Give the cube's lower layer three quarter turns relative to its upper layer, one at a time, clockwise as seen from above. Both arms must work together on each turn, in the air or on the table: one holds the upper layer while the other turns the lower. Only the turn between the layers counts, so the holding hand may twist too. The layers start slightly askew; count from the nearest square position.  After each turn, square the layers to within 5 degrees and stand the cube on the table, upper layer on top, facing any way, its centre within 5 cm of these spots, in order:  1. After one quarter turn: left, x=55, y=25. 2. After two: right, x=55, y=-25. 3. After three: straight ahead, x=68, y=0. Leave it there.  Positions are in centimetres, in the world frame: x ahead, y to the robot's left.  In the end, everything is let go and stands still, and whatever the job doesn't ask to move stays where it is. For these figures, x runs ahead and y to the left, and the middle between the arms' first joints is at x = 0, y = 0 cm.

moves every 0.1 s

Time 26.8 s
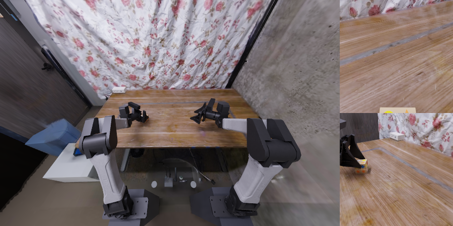C547 R545637367417518552554502584074 L450655383548537580586500448075

L500501499500500500460
L500500499500500500460
L500500499500500500471
L500501499500500500484
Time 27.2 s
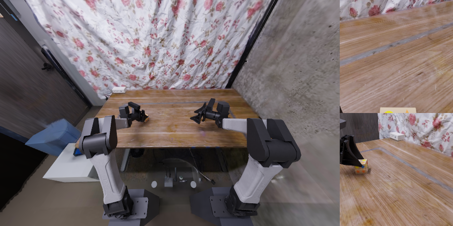C547 R545637367417518552554502584074 L450655384548536580586500448047

L500501499500500500484
L500501499500500500484
R499501500493500505500 L500492499
R498500501487500511500 L500482499
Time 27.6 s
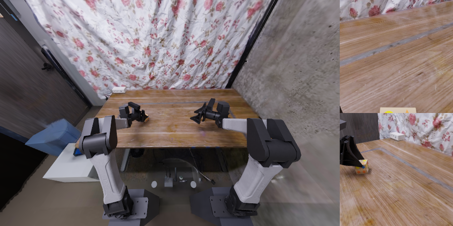C547 R544637366417518552554503584074 L450655384548536580586501448047

R497500503481500515500 L500469499
R497502507478501518500 L499457501
R496505510477501519500 L499447505503500500490
R494508510475501519500 L498438510507500501490
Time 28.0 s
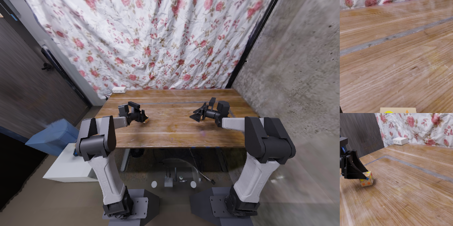C547 R543635367414513550551528581074 L450654380549543576585494448047

R493509509473500520500 L506434515506500494490
R493507510473500520500 L514434517504500488490
R493507510473501520500 L525441516500500482490
R493507509473501520500 L535450513497501478490
